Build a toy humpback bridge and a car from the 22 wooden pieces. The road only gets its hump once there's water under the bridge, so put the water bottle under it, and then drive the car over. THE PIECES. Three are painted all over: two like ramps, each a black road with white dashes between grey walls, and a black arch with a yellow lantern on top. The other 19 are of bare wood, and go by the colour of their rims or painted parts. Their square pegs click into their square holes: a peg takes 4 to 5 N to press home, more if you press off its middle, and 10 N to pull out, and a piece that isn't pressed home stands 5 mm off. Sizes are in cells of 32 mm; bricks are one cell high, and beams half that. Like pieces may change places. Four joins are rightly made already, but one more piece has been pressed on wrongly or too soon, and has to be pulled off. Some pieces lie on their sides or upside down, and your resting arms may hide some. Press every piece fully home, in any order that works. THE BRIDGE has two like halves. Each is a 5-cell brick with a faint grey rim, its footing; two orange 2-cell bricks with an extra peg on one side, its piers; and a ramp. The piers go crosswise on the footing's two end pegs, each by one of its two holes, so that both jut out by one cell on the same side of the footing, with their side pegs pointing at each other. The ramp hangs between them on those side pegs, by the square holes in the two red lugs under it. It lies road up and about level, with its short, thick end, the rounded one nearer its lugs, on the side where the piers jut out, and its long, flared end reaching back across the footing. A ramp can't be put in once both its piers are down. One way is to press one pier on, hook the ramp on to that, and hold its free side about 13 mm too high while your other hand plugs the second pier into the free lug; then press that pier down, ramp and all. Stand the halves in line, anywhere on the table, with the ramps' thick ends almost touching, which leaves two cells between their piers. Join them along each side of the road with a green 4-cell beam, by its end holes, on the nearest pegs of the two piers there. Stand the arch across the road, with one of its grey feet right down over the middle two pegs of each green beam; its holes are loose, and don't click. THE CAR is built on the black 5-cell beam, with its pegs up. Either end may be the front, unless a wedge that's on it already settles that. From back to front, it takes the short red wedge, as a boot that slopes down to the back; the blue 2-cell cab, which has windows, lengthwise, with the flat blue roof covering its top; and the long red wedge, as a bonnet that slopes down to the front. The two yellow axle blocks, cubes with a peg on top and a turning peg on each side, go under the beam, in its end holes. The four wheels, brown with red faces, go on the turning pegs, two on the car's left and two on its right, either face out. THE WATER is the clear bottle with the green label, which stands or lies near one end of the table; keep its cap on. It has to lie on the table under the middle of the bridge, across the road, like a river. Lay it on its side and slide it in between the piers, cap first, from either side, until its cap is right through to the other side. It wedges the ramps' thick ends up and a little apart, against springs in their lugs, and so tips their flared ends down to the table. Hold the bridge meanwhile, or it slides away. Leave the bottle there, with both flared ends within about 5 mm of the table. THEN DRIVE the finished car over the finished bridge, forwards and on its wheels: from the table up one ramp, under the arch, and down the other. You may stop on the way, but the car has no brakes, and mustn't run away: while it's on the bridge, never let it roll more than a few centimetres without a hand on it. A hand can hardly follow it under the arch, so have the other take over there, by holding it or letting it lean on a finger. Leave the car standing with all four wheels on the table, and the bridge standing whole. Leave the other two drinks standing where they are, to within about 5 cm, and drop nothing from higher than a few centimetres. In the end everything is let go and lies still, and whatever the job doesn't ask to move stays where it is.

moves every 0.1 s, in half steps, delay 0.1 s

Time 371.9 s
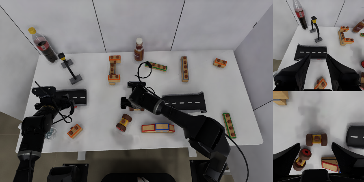C565 R504699325498598522600502500099 L421669325491569572599502511047

R501536513
R500528511
R497524510
R502520506
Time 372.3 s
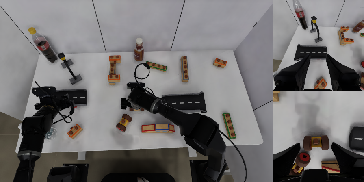C565 R504704327500598520600500500099 L421669325491569572599502511047

R503522503
R505524502
R504526505
R504526505
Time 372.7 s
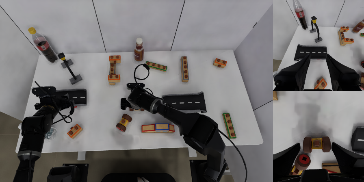C565 R503706327500598520600500500099 L421669325491569572599502511047

R506522504
R505516502
R505512502
R505508502
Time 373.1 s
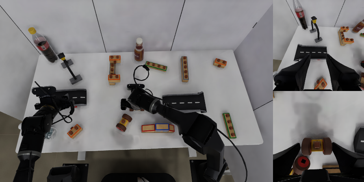C565 R503708327500598520600500501099 L421669325491569572599502511047

R507508501
R507508501
R505508502
R505508502
R505508502
R506508504
R505508502
R505506502
R505506502
R505506502
R505506502500500500469
R505506502500500500469
R505506502500500500482
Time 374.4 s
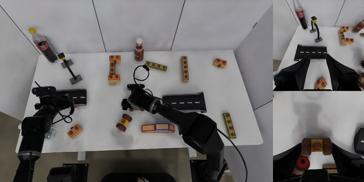C565 R504708327500598520600500501081 L421669325491569572599502511047

R505506502500500500493
R505506502500500500493
R505506502500500500493
R505506502
R505506502
R505506502
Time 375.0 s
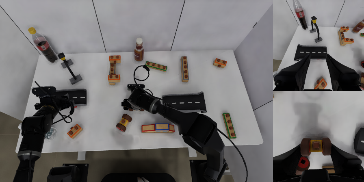C565 R504709327499598520600501501076 L421669325491569572599502511047

R503504503
R503504503
R503504501
R503504501
R503504501
R503504501
R503504503
R503504503
R503504501
R503504501
R504480500
R504456500
R519456510513502495490
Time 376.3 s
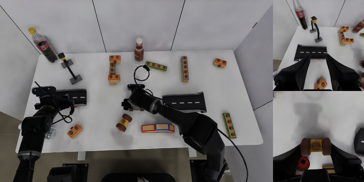C565 R504708328499598520600500501076 L421669325491569572599502511047

R527456519528502495490
R529462525542498496490
R525466524547496498490
R513466516546488503490
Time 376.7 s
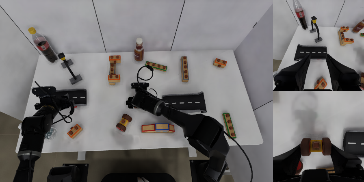C565 R511705331505594533600495500076 L421669325491569572599502511047

R506464510546484507490
R497464499543476510490
R492466490540472514490
R485472474534466514490
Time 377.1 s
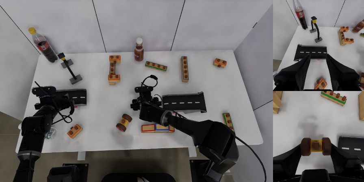C565 R515704333500584554599494509076 L421669325491569572599502511047

R479476463528464515490
R478478472518474512490
R479484476512480513490
R483488479509484511490
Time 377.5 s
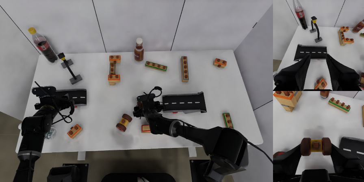C565 R514704328486577562597497526076 L421669325491569572599502511047

R485492478508486510490
R484488483507490508490
R484488492505494507490
R488490496504498505490
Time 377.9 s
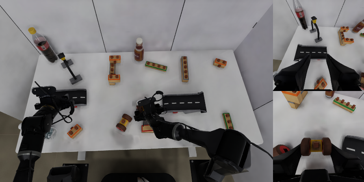C565 R514706325480575562595499533076 L421669325491569572599502511047

R488494498504498505490
R489498500
R489500500
R492498501
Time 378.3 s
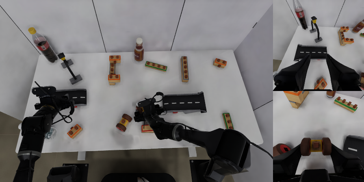C565 R513707325478575563594500534076 L421669325491569572599502511047

R492494501
R492490501
R492488501
R492488501
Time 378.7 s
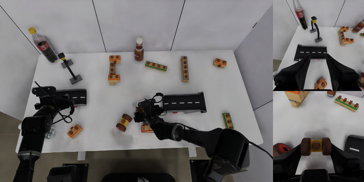C565 R513708325477575562594500534076 L421669325491569572599502511047

R492488501
R492488501
R492488501
R493488503
R493490503
R495490504
R495490504
R495490504
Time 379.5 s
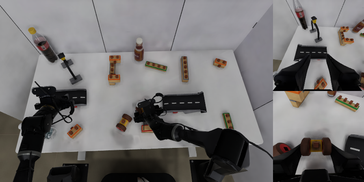C565 R513708325477575562594500534076 L421669325491569572599502511047

R495490504
R496490506
R498490505
R498492505
R499494503
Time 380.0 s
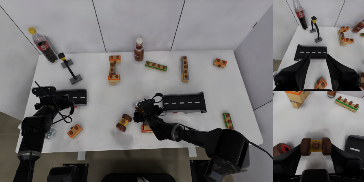C565 R512707325477574563594500534076 L421669325491569572599502511047

R499494503
R499494503
R499494503
R499494503
R499494503
R499494503
R499494503
R499496503
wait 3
R498502501
R497506499
R497512499
R497518499499502498490
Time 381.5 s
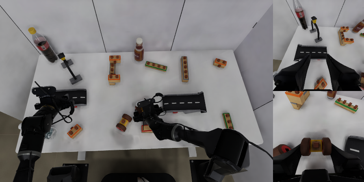C565 R512706325477573564594501534076 L421669325491569572599502511047

R501518497
R503514497
R502508499499500498519
R502508499499500498519
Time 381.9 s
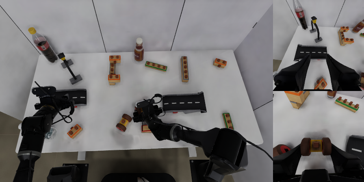C565 R511708325477573564594500533078 L421669325491569572599502511047

R502508499499500498513
R504508498
R504508498
R504508498
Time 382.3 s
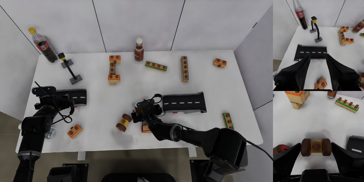C565 R511708325477573564594500533094 L421669325491569572599502511047

R504508498
R504510498
R504508498
R504508498
R504506498
R504506498
R504508498
R504506498
R504506498
R504506498
R504508498
R504506498
R504506498
R504506498
R507482486
R513458473
R520440470499498492500
R528436473498496486500
R532446483495490476500
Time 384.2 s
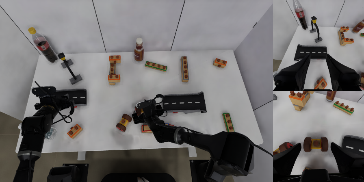C565 R513701322479574564594498534094 L421669325491569572599502511047

R534456488491486471500
R531472485487480469492
R530482483483476468492
R527494481481472469487
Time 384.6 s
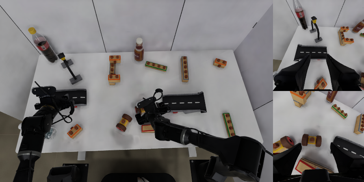C565 R518695320486579559589484542089 L421669325491569572599502511047

R523500478480468472491
R518504475479466474487
R514504475478464479491
R508502473478462483488
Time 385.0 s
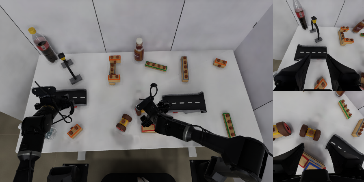C565 R522695317491588548576475560072 L421669325491569572599502511047

R505502470477460486491
R500498468478458489487
R498496468477458492491
R493494468479458496495
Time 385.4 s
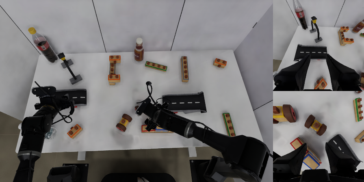C565 R524696312492594533558477578056 L421669325491569572599502511047

R491492467480456498500
R486494465479454502500
R482496466481454506500
R478502468482458509500
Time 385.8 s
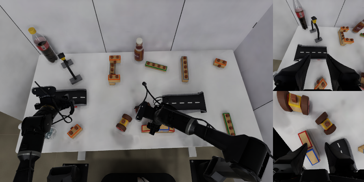C565 R523696306489598519536486592054 L421669325491569572599502511047

R477506475487462512500
R479508480489470511500
R481510484491476510500
R481512486494480511500
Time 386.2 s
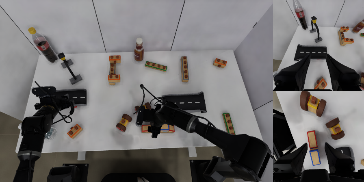C565 R520696302482598508516495599054 L421669325491569572599502511047

R482514488494480511500
R488512492495486509500
R488512492495488509500
R488514492495486509500
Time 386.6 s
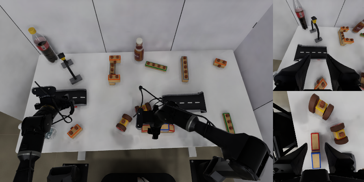C565 R518697300478597503505498600054 L421669325491569572599502511047

R491512493497490508500
R492510497498496505500
R496508500
R496506502
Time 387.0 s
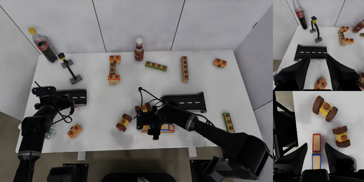C565 R517698299476597500499500600054 L421669325491569572599502511047

R496506502
R496508502
R496506502
R496506502
R496506502
R496506502
R496506502
R496506500
R497504499
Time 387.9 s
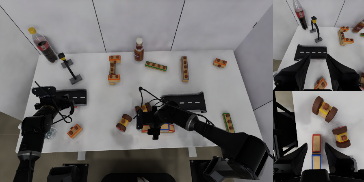C565 R517698299475597500500500600054 L421669325491569572599502511047

hold
hold
hold
R496520500
R492534501499502503500
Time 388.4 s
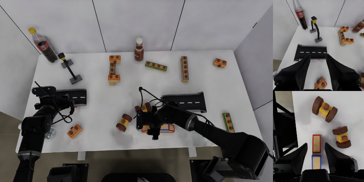C565 R517699299474597500500500600054 L421669325491569572599502511047

R492534501
R492530501
R494524500
R494522500
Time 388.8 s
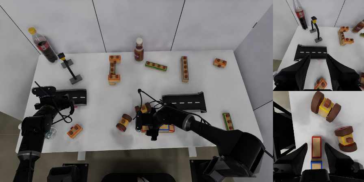C565 R516704299473596500501501600054 L421669325491569572599502511047

R496516500
R496514500
R496514500
R497516497
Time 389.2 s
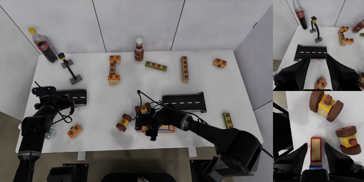C565 R516707299473596500502501600054 L421669325491569572599502511047

R495518498
R497514497
R497508497
R497504497
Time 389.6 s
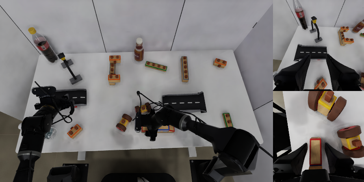C565 R515710299473596500502501600054 L421669325491569572599502511047

hold
hold
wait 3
R499500498500498500466
R500500500500500500466
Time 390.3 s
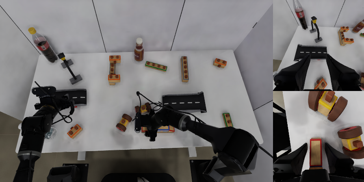C565 R515710299473596500502501600047 L421669325491569572599502511047

R500500500500500500480
R500500500500500500489
R500500500500500500489
R500498500500500500489
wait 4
R500474500
R500450500
R482440503500516500490
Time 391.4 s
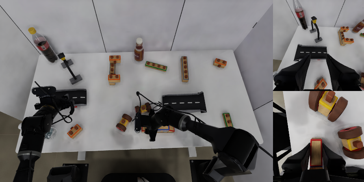C565 R515709299473596499501501600031 L421669325491569572599502511047

R465436510501528497490
R451440513501540497490
R448444515501544497490
R451450513502546499490
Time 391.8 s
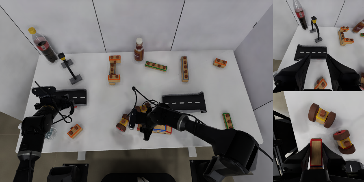C565 R509701299474597502516502599031 L421669325491569572599502511047

R453454511502548499490
R459456510503544501490
R463458511503540501490
R473464509503532501490
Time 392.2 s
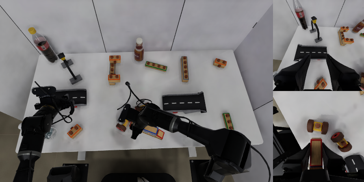C565 R501695300476597508540502592031 L421669325491569572599502511047

R478470509503526501490
R489478509503516501490
R495484509504508500490
R499486509
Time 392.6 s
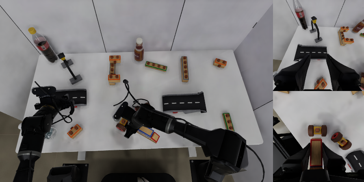C565 R497692300477597511551502586031 L421669325491569572599502511047

R499486509
R499488509
R499488509
R499488509
R499488509
R499488509
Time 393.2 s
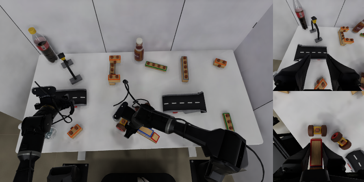C565 R497692300478597511551502586031 L421669325491569572599502511047

R499488507
R500492504
R501494502
hold
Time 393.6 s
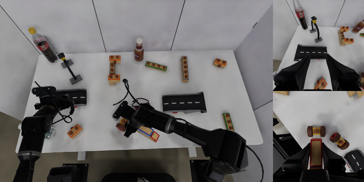C565 R497691301478597513551500586031 L421669325491569572599502511047

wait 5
R488500507
R476500514
R469504519
R467510520
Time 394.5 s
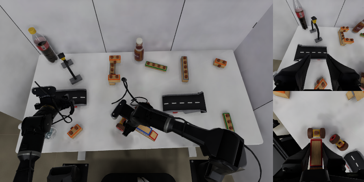C565 R495690302477596514552500586031 L421669325491569572599502511047

R479512513
R481510512
R483510511497498499490
R481508512
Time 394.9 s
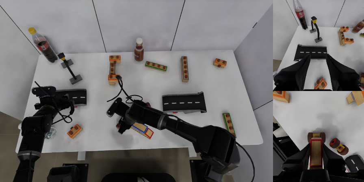C565 R491691305477596514552500586031 L421669325491569572599502511047

R487508510
R493514505
R497518503
R498518501
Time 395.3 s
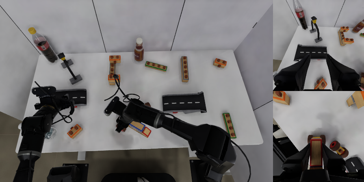C565 R488691306477596513551500586031 L421669325491569572599502511047

R499520503
R499524503
R500522500
R501520502
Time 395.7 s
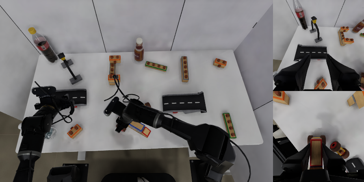C565 R488693306477596514551500586031 L421669325491569572599502511047

R503516501
R501514502
R501514502
R503514501
R503514501
R503514501
R503512501
R501512502
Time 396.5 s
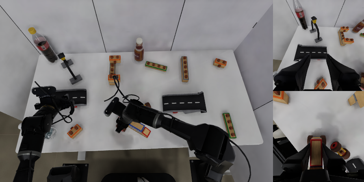C565 R488693306477596513551500586031 L421669325491569572599502511047

R500510500
R500510500
R500508500
R500508500
R500508500
R500508500
R500508500
R500508500
R502508499
R502506499
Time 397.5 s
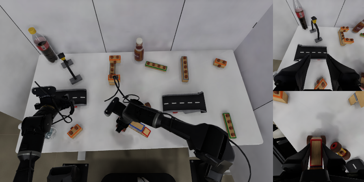C565 R488694306477597513551500586031 L421669325491569572599502511047

hold
hold
hold
R501502497
R502502495
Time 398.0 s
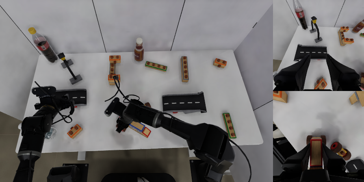C565 R488695306477597513551501586031 L421669325491569572599502511047

R502504495
R500504496
hold
hold
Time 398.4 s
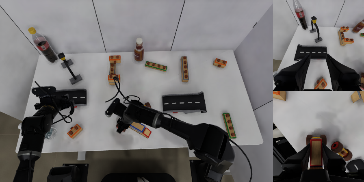C565 R489696306478597512551501586031 L421669325491569572599502511047

R497496499
R499496498
hold
hold
hold
R499496498
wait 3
R498500501
R497502499
R498504501
R500506500
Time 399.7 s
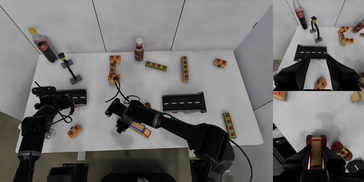C565 R489696306477597513551501586031 L421669325491569572599502511047

R500508500
R499508498
R500508500
R500508500
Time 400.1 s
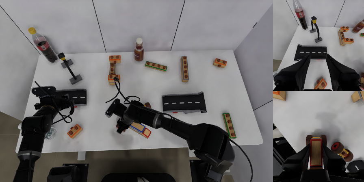C565 R489697306477597513551501586031 L421669325491569572599502511047

R500510500
R500510500
R500508500
R500506500
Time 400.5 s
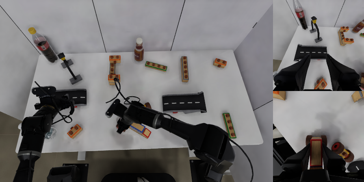C565 R489698306477596513551501586031 L421669325491569572599502511047

R500506500
R500506500
R500506500
R500506500
R500506500
R500504500
R500504500
R500504500
R499504498
R500504500
R500504500
R505510496498502496490
R513518495497500493490
R514520492495500493490
R514524492494500491490
R516526491496500491490
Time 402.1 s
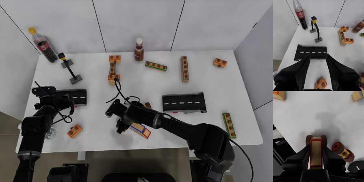C565 R489698306477596513551501586031 L421669325491569572599502511047

R518528491495500489490
R518528491495500489490
R516528491494500490490
R516528491494500490490
R518528491494500490490
R525542488492500486490
R532556483490500480490
R539570480488498475490
R546582475484498472490
R542580476484500472490
R540576477485500474490
R524544486491500484490
R507514495498498494490
R509518494498498494490
R512524493497498493490
R510516494497500493490
R507508497498500496490
R506508498
R504510498500500500490
R504502498
R506496498
R507488495
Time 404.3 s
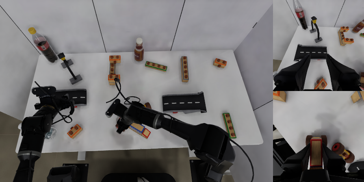C565 R488698306475596513551501586031 L421669325491569572599502511047

R509482494
R507482495
R504482498
R498480501
